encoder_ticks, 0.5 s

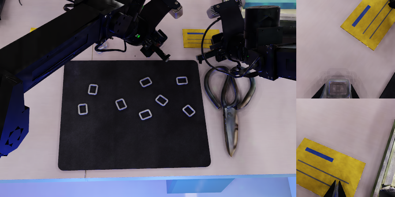R joints 4 117 66 9 -12 -12, 507 -221 13, 67 28 -69, 38 -93 -1, 0. L joints -34 148 129 -34 11 17, 504 -81 21, 34 -50 -80, -81 -58 2, 24. Camera 4 -7 703, 46 -7 -89, -4 -100 5
2099,3380,2798,2150,1910,1908,0,1663,3731,3513,1662,2174,2241,24

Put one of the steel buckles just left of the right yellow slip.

2100,3384,2796,2133,1917,1911,0,1662,3779,3574,1663,2161,2231,0
